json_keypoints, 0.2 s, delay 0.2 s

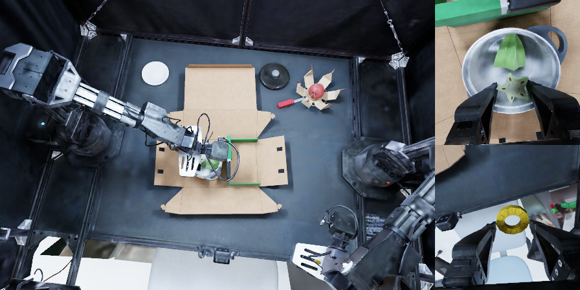R -294 -217 170, 2 -2 -100, -24 -97 1, 50. L -43 107 45, -2 -19 -98, -100 1 1, 44. Camera -243 30 897, 29 2 -96, 10 -99 1
{"right": {"points": [-296.8, -215.3, 289.7, -285.7, -183.5, 169.3, -302.4, -251.1, 170.1]}, "left": {"points": [-41.6, 129.7, 162.9, -75.5, 107.8, 45.4, -11.4, 106.8, 44.6]}}

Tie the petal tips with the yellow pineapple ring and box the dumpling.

{"right": {"points": [-232.8, -220.1, 295.7, -225.1, -209.6, 175.6, -234.9, -236.4, 176.0]}, "left": {"points": [-39.8, 134.6, 164.4, -51.6, 112.1, 46.7, -31.1, 111.9, 46.5]}}
